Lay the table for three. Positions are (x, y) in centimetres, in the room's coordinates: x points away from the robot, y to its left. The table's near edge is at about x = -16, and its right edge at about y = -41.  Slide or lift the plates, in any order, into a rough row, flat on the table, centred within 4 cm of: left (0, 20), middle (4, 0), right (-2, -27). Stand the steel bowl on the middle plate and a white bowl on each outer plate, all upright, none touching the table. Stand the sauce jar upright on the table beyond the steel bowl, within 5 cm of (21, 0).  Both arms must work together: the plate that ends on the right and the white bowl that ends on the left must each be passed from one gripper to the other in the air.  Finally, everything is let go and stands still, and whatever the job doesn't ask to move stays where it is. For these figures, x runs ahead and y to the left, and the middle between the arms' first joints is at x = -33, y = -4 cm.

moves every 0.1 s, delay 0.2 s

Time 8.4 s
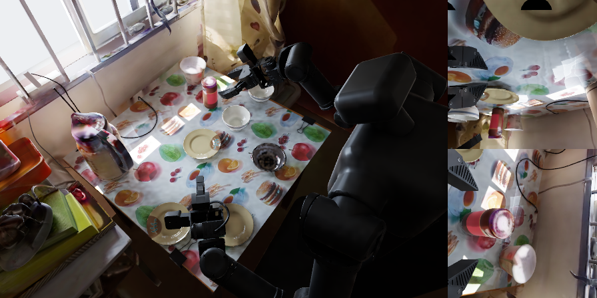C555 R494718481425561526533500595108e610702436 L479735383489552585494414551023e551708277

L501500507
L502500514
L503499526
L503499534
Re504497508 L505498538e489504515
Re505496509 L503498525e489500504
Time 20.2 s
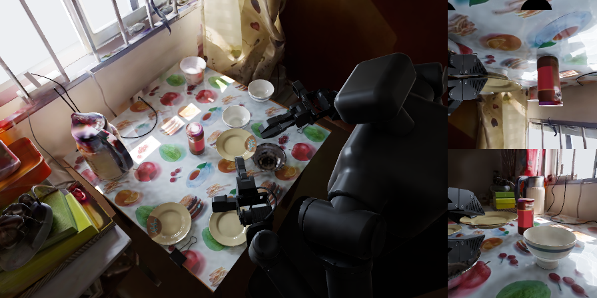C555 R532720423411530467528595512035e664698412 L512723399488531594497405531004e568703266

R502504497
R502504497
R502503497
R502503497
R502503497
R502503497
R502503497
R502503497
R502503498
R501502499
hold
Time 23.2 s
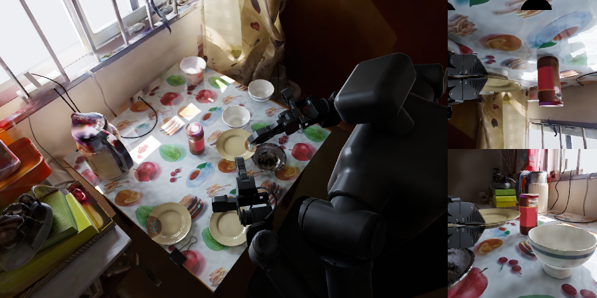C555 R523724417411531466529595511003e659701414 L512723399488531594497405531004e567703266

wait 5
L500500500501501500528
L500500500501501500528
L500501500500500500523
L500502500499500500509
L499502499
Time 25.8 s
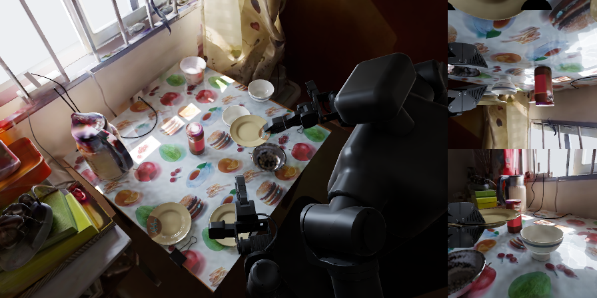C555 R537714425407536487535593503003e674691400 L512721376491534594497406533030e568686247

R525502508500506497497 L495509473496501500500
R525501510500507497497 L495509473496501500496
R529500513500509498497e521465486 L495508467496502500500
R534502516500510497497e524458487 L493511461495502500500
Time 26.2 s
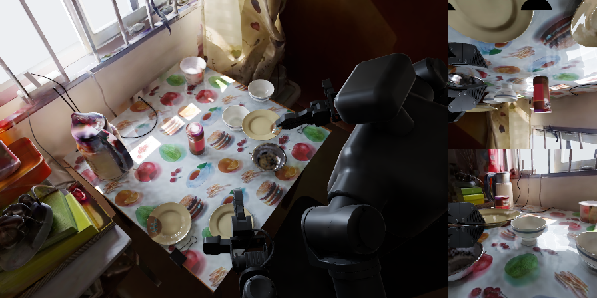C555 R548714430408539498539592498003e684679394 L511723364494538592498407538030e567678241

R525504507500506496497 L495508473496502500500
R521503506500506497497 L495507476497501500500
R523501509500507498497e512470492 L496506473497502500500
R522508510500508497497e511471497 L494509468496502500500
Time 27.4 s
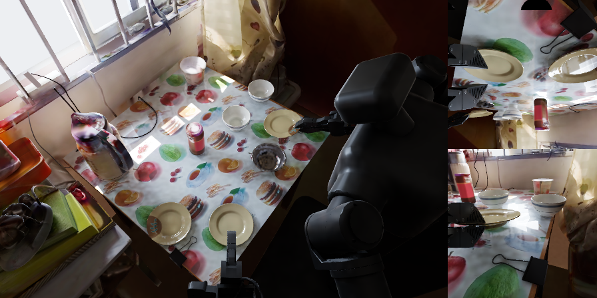C555 R569732441418548530545588484003e691662383 L506731331502548588502412548027e565664234

R497514497 L498507486498501499500
R499515498500499500518 L497508484
R498511499501500500518 L498507486498501500500
R502507497500500499515e505497517 L498506488
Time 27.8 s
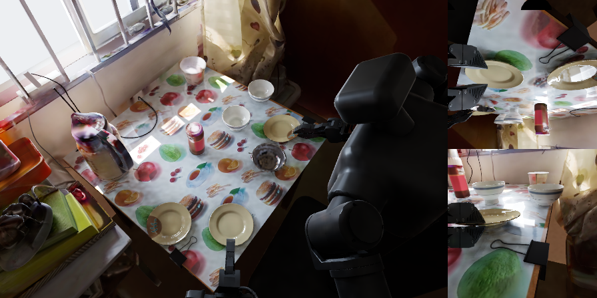C555 R569739441418548533544588482004e691665386 L505733326503549587502413549027e564663234

R506502496500500500506e509490519 L498504491
R513498490 L499504494
R519495488 L500503495498501500500
R522486493 L500503496
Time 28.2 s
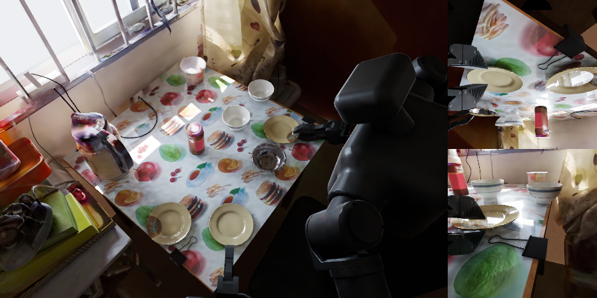C555 R570740441419547534544588482020e692665390 L505734323504550586503413550027e563662234

R521481497 L499502497
R513487497e508473509 L500502498
R509489499e506479510 L500502498
R507487501 L500502498
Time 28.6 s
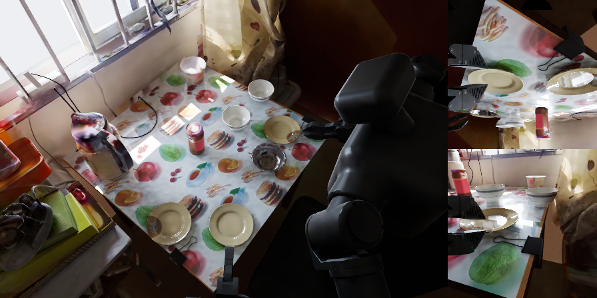C555 R579734439418547534543588482020e696652389 L505734322504551586503414551027e563662233

R506486503 L500502498
R505489502 L500502498
R504491501 L500502498
R502495500 L500502498
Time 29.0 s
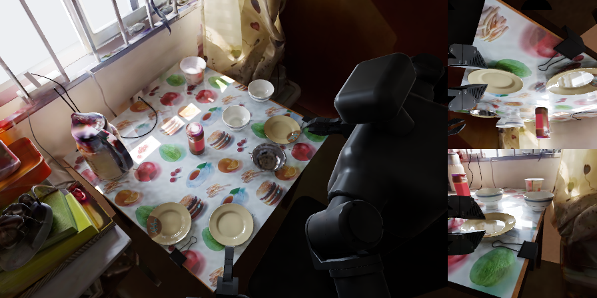C555 R581729440419547534544588482020e698645392 L505734322504551586503414551027e563662233

R501496500 L500502499
R501496500
R501496500
R501496500
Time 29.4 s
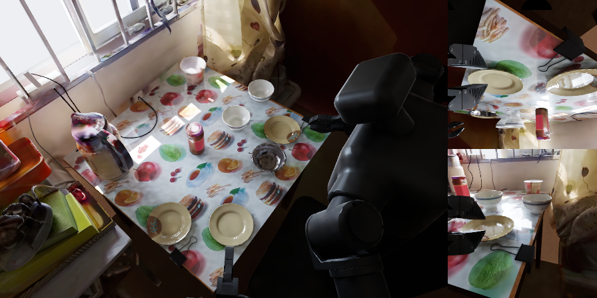C555 R582727441419547534544588482020e698642392 L505734321504551586503414551027e563662233

R501495501
R501496500
R500499499
R500500498
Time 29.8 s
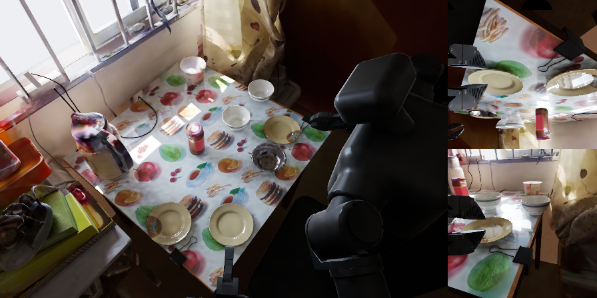C555 R583725442419547534544588482020e698640393 L505735321504552586503414551027e563662233

R500500498
R499501498
R499501498
R499500498
R499501498
R499501498
R499501498
R499500498
R499500498
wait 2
L500511507
L501523514
L502518516
L501509513
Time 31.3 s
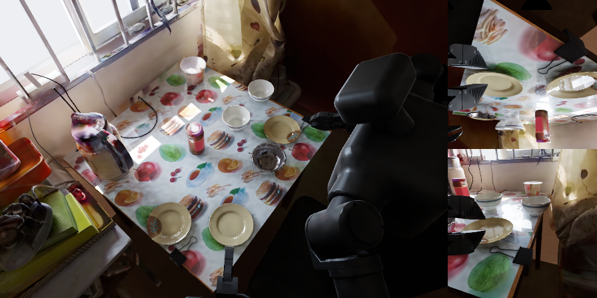C555 R583724442419547533544588482020e698639393 L505738323504552585503415552027e562663234

L501503520
L502501528
L503501520
L502500507501500500474
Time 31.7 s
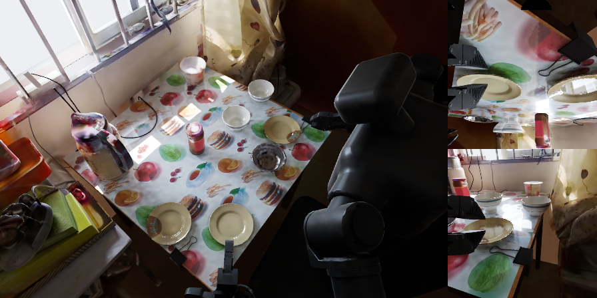C555 R583724442418547533544588482020e698639393 L505742330504552586503414552027e560667235

L500500501500500500474
L500499501500500500482
hold
hold
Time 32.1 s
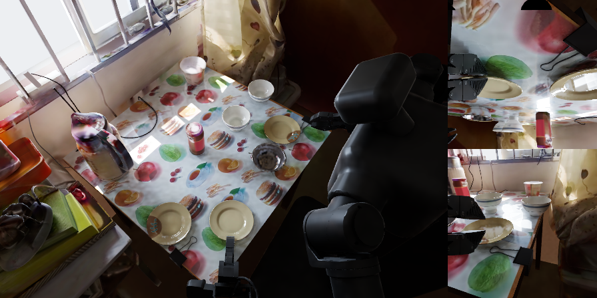C555 R583724442418547533544588482020e698639393 L505742334504551586503414551005e560669236

hold
L499493499
L499485499
L500475499
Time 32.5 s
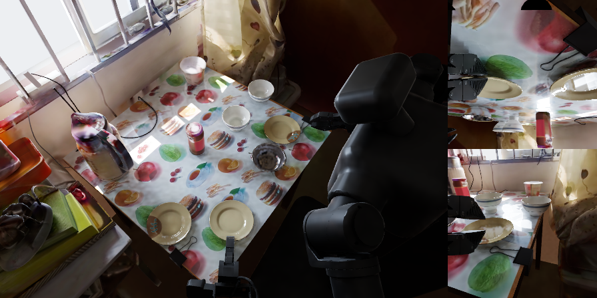C555 R583724442418547533544588482020e698639393 L505741334504551586503414551005e560668236

L501470500
L500477501
L500488500
L501495500
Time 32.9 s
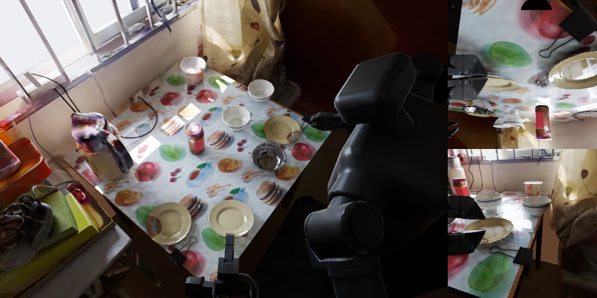C555 R583724442418547533544588482020e698639393 L505732333504552585503415552003e561665234

L501496501
L501497501
L501498501
L501498501
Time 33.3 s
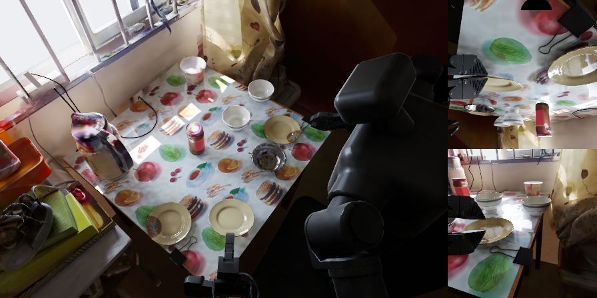C555 R583724442418547533544588482020e698639393 L505731333504552585503415552003e561664234

L501498501
L501497501
L501497501
L500498501
L500498501
L500498501
L500498501
L500498501
R497500497500499499500 L496499501
R494500494501498499500 L493501501502501500498
R484498487505495497500 L481506500503504500498
R476498480507492495500 L471510499503506500498
R480496485504495498500 L476507499501504500498
R482497487504496498500 L485510499501502500498
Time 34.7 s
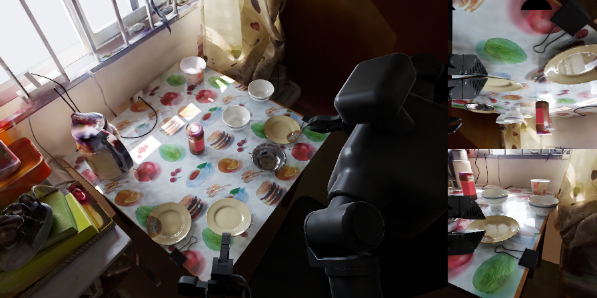C555 R579725437419550530550586490020e698642393 L501732333508549587505413549003e555665235

R481498484506494496500 L488513500502503499498
R474495480507493497505 L489515500
R472496477507492496505 L494513500
R476496481505494497500 L499510500
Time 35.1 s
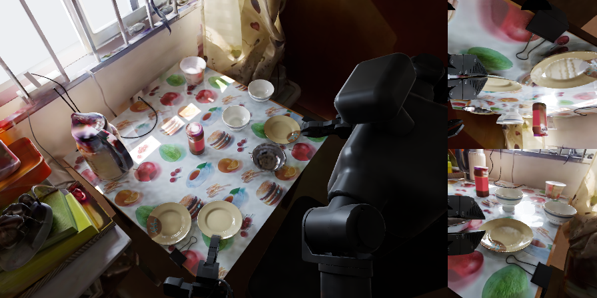C555 R572725430420553527556583501020e697649392 L494736333512548587507412547003e544666236

R477495485505494498500 L499507501500500500514
R476497485505493497500 L499507500500500501512
R473495490506493497500 L499507499500500500516
R472494495507493497500 L499505500500499500510
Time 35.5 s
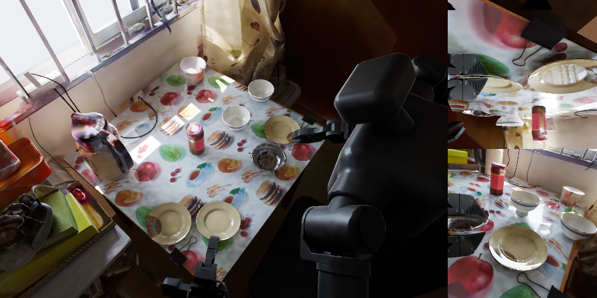C555 R563725422421557524560578515024e694660391 L493740333512547587507412547008e541667237

R467493504507492497500e479547526 L498502494499500500506
R463493511508491496500e471553536 L497500487
R468492513508493498500 L497500487
R471492513507494499505 L496495484
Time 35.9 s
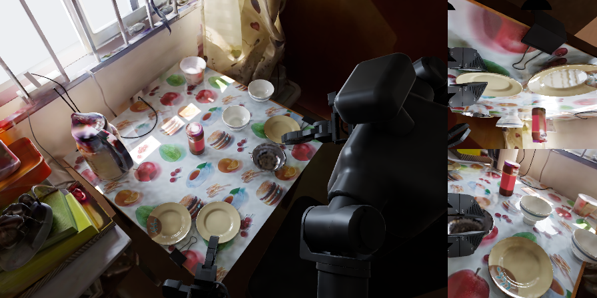C555 R553724420423561520564572528024e687675396 L493741332512547587507412547020e541668237

R472496511506493497505 L495489479
R468494514507493497505 L488484480
R468493515508493496500 L485481485
R470493516508493497500 L479482492499501501500
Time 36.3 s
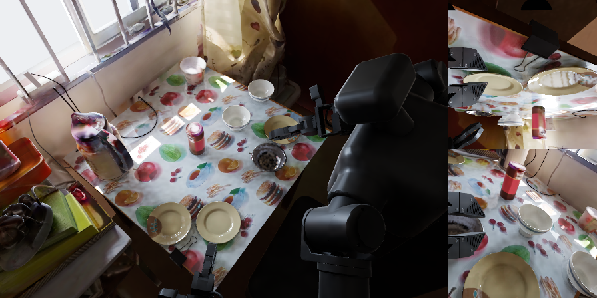C555 R542723424425564517564565541028e675689408 L491738325513547587507412547020e541665236

R472493518507493497500 L476485496
R480495522507493496500 L473489498499501501500
R484494527508493497500 L472492499499502501500
R489496535508493496500 L468496500
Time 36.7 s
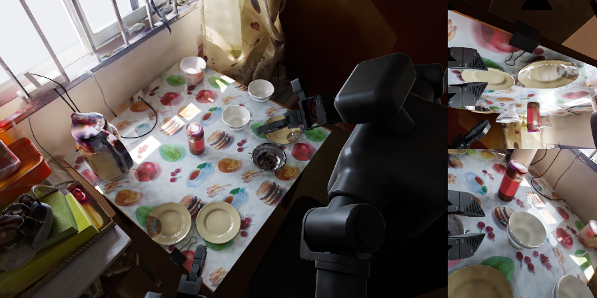C555 R532722429428567515563556553029e660698421 L483731322514548587508412548020e535661237

R492497540509492495500 L465500499499502500500
R494496535508494496500 L472503498
R495495532507494496505 L471505498497501500500
R495497531506494496505 L469506498
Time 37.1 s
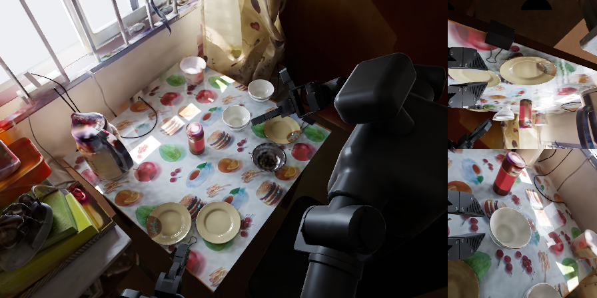C555 R528721441431570514560545566029e653695437 L470728322516548586510412547020e521655242

R495496529506496497500e490491520 L474505497497501501500
R495497523505496497500 L482512494497502500500
R495497521504496497500 L484513495
R496496521504496498500 L487516493496502500500e478494526
